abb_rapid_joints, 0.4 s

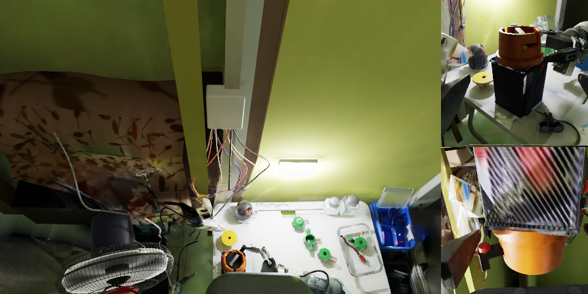R joints -79 47 -1 98 -150 -31 44, 264 0 110, 25 97 5, -97 25 0, 101. L joints 126 -65 -35 -116 -15 -34 37, 189 96 127, 67 -74 -9, -74 -67 0, 101. Camera 15 54 1300, 49 1 -87, 2 -100 0
T_ROB_R: MoveAbsJ [-79.1,47.4,-0.8,97.8,-150.2,-31.1,44.4], vmax, fine, tool0;
T_ROB_R: g_MoveTo 101.0;
T_ROB_L: MoveAbsJ [125.8,-64.7,-34.9,-115.8,-14.6,-34.4,36.5], vmax, fine, tool0;
T_ROB_L: g_MoveTo 100.8;

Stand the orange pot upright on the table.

T_ROB_R: MoveAbsJ [-79.3,49.8,0.5,98.2,-151.9,-29.1,45.0], vmax, fine, tool0;
T_ROB_R: g_MoveTo 101.1;
T_ROB_L: g_MoveTo 101.3;
